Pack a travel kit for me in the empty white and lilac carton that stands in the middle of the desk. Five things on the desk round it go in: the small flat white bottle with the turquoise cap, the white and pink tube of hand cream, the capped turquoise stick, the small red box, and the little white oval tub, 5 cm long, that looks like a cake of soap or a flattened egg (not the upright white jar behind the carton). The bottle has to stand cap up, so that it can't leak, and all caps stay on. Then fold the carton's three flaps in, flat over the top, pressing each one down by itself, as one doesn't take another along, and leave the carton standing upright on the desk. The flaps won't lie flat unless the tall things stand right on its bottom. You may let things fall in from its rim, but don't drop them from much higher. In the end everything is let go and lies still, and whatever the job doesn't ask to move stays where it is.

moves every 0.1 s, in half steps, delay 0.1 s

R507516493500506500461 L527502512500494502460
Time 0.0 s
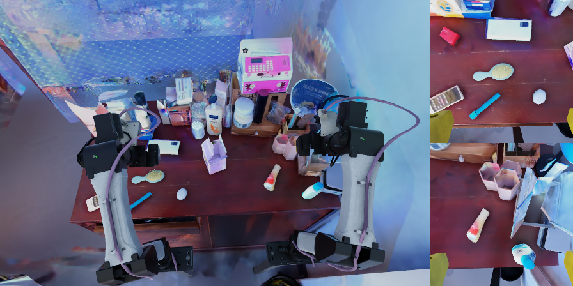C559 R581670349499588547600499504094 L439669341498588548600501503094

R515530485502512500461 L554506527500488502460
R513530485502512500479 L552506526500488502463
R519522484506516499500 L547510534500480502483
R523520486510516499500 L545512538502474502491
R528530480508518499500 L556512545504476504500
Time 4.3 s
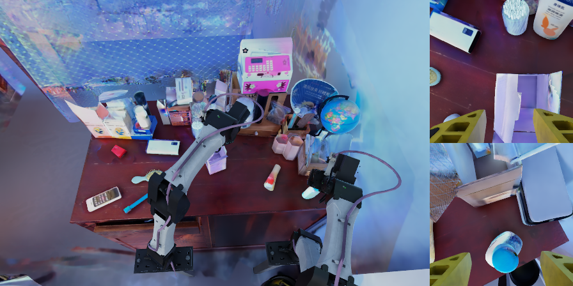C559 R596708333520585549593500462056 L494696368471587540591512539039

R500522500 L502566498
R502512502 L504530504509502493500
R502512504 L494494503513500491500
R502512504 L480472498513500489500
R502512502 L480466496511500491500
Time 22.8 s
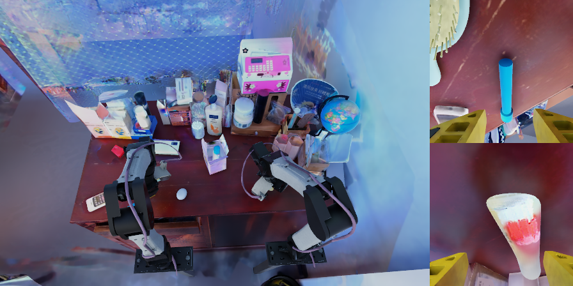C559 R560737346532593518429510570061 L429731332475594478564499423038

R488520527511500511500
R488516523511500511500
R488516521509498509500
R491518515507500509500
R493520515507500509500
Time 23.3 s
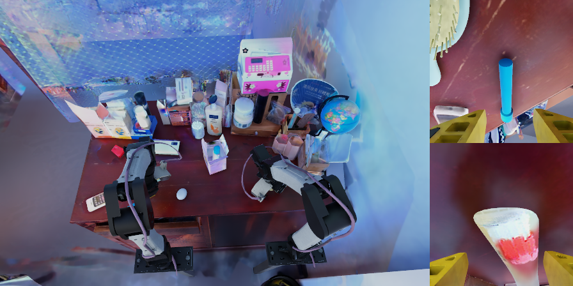C559 R560741347529593522428506569061 L429731332475594478564499423038

R493520515507500509500
R493518515507500509500
R491512515507500509500
R493510511505500506500
R495510508501500506500
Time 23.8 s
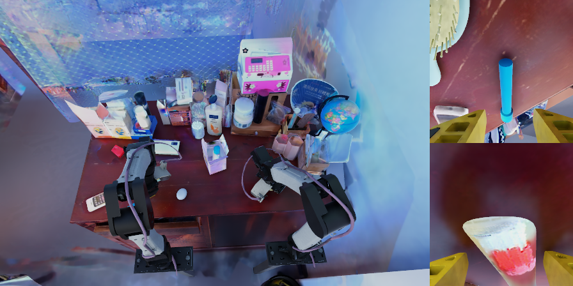C559 R559743349528593525428503569061 L429731332475594478564499423038

R496510506
R496510504
R496510504
R496510504
R496510502
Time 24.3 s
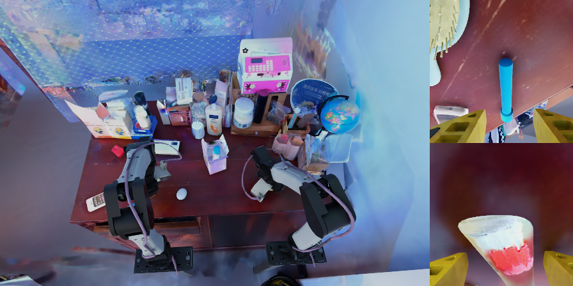C559 R559743349527593526428502569061 L429731332475594478564499423038

R496510502
R496510500
R496508500
R498508498
R498508498
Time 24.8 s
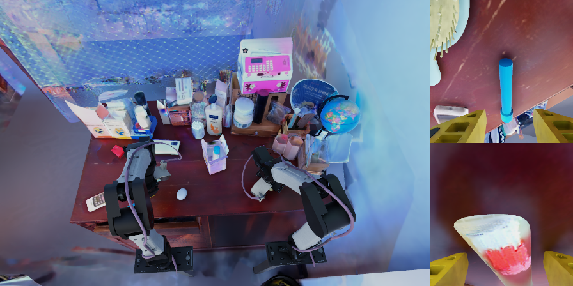C559 R559743350527593526428501569061 L429731332475594478564499423038

R498508498
R498508498
R498508496
R498508496
R498508496498500502460
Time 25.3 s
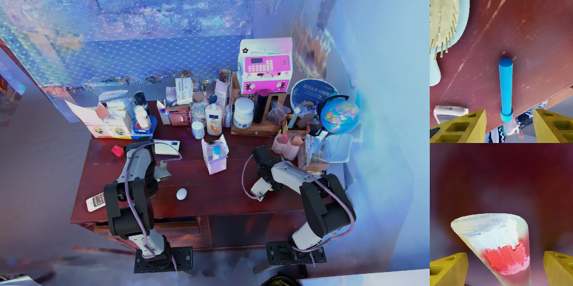C559 R559743350526593527428500570061 L429731332475594478564499423038

R498508496498500502460
R501506492496500500460
R501508490496500500462
R501508490496500500462
R501508490496502500462
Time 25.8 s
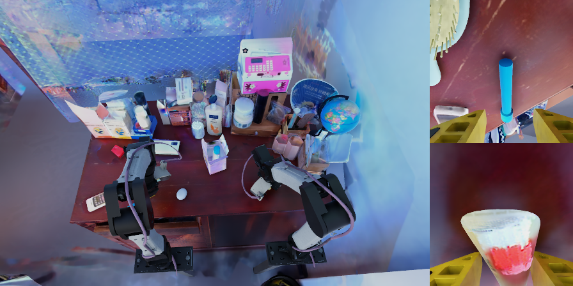C559 R559743351526593527428499569038 L429731332475594478564499423038

R501492490497508508490
R501476490501516516490
R499456490504526528490
R497436490507532537490
R491420493511536539490
R484408505517538542490
R477404514521538542490
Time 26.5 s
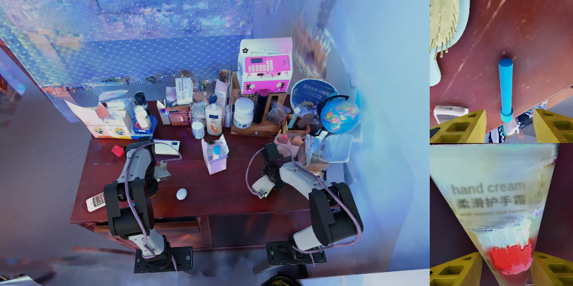C559 R559737348511596524442487581038 L429731332475594478564499423038

R474400520522540544490
R472400520522540544490
R470400522520540544490
R468400523522540544490
R466398525522540546490
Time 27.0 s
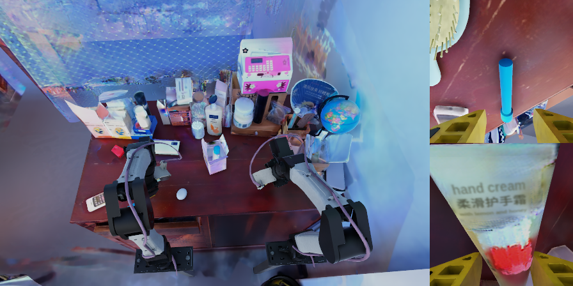C559 R555726349494595530467470590038 L429731332475594478564499423038

R464396525524542546490
R463394529524542546490
R459394531526542548490
R457392530526542548490
R455390532526542548490
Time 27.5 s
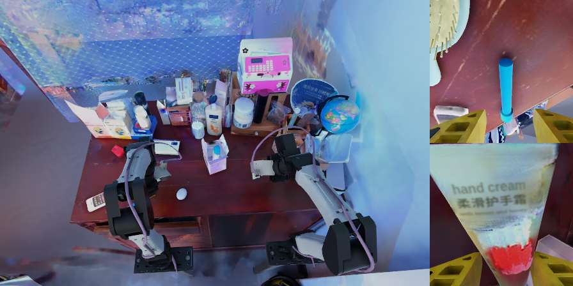C559 R551716350481591538498461592038 L429731332475594478564499423038

R453386538530542549490
R446384542532542551490
R442382541534542551490
R440380543534542551490
R440378543536542551490
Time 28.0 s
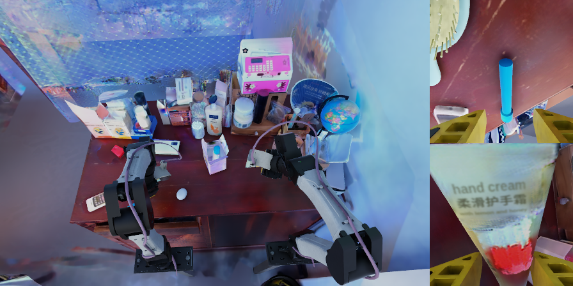C559 R543707353472583549529459586038 L429731332475594478564499423038

R444376545536544551490
R446374548538546551490
R448374548538548553490
R446374550540550554490
R446374548539550556490
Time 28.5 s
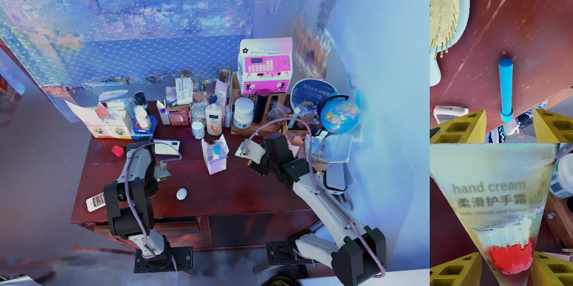C559 R532699357467572561556463574038 L429731332475594478564499423038

R446376548539552556490
R446382548539552558490
R446388548537552557490
R444394545537552559490
R444396543537554561490
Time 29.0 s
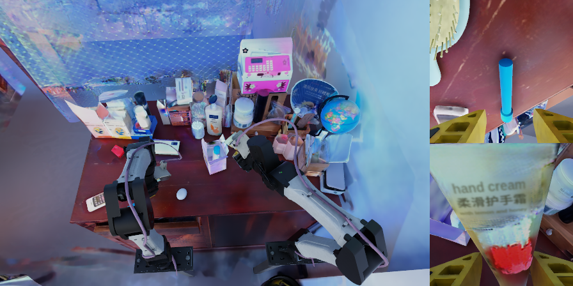C559 R519693361470558576580473553038 L429731332475594478564499423038

R444396541539554564490
R444398539539554564490
R445402537539554566490
R449402534539552566490
R465396529537544559490
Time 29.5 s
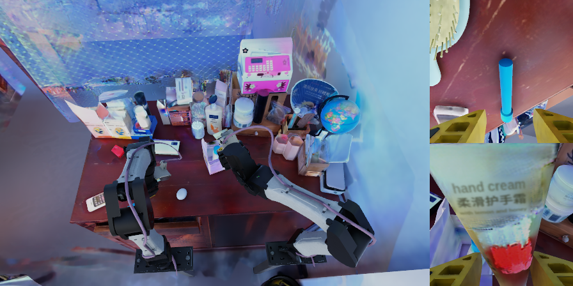C559 R508695364479547586593484532038 L429731332475594478564499423038

R470394526537540557490
R468398521535534555490
R464404517534530553490
R465412513530526549490
R473416510526520544490
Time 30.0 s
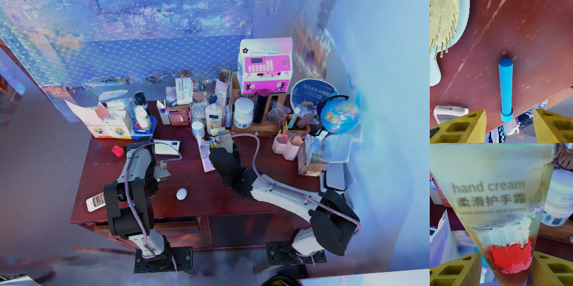C559 R504693367488536592599495515038 L429731332475594478564499423038

R475420508524522544490
R475424506524522546490
R472428504526524548490
R472432502526522548490
R478430502523518542490
